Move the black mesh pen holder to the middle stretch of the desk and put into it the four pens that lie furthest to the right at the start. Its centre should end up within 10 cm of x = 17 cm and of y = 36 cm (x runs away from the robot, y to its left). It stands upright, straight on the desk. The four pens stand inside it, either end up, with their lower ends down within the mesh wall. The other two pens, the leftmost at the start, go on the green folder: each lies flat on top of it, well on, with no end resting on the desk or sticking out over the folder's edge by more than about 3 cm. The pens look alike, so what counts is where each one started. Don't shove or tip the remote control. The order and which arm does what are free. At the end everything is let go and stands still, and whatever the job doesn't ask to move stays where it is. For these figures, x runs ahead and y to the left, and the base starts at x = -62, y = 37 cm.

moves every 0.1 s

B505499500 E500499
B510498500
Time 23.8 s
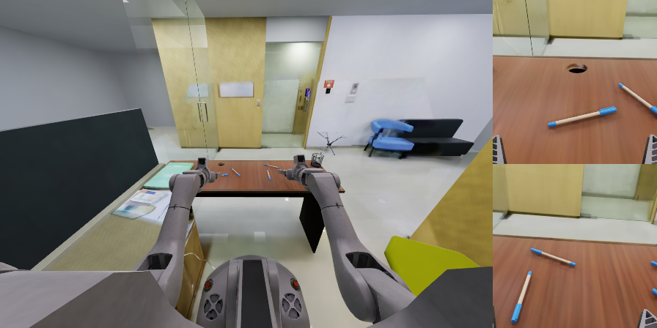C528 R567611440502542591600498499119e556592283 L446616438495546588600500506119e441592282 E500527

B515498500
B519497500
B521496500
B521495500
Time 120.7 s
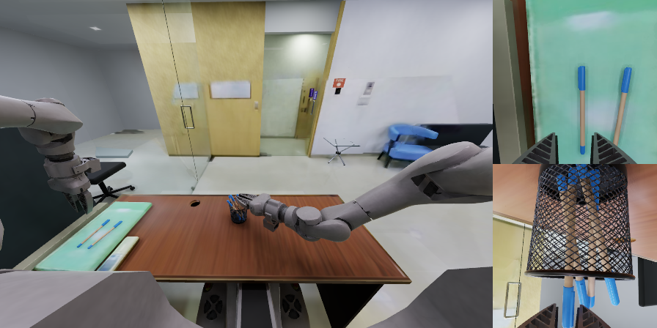C528 R489617386433526569428499430021e611546303 L332611360475597501596525490028e393496299 E500527

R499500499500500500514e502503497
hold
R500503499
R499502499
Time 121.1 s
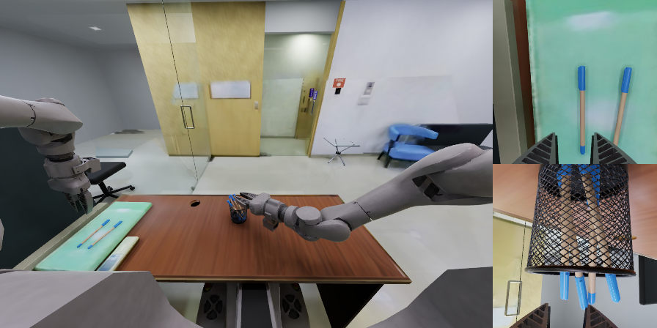C528 R489616387433525570428499431028e612546303 L332611360475597501596525490028e393496299 E500527

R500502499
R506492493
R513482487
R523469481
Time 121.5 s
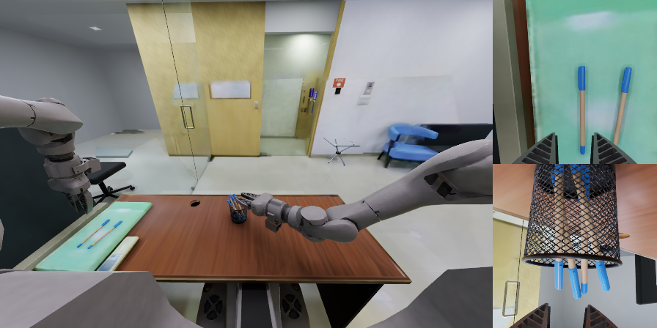C528 R492612381432526569429498430028e616543299 L332611360475597501596525490028e393496299 E500527

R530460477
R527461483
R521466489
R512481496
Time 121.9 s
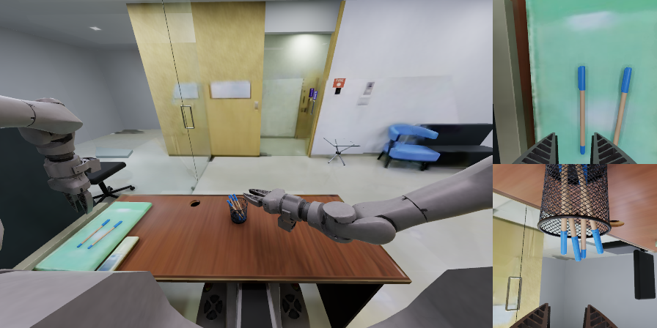C528 R501600374432526569428499430028e625534287 L332611360475597501596525490028e393496299 E500527

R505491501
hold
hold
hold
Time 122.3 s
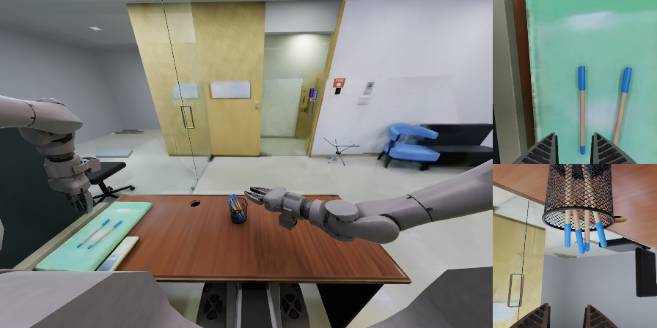C528 R501599374433525569428499431028e626534286 L332611360475597501596525490028e393496299 E500527

hold
hold
hold
hold
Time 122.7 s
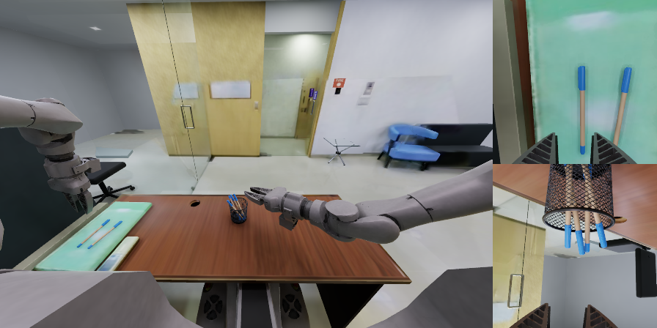C528 R501599374433525569428499431028e626534286 L332611360475597501596525490029e393496299 E500527

hold
hold
hold
hold
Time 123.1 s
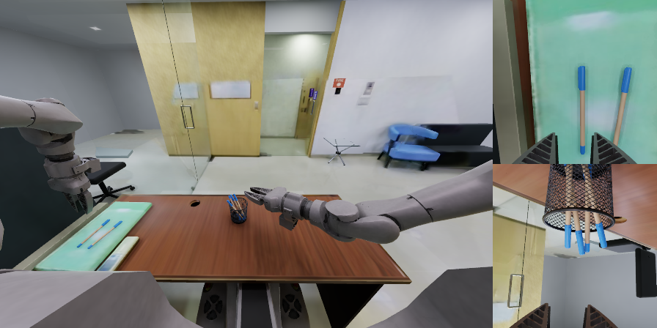C528 R501599374433526569428499431028e626534286 L332611360475597501596525490029e393496299 E500527

hold
hold
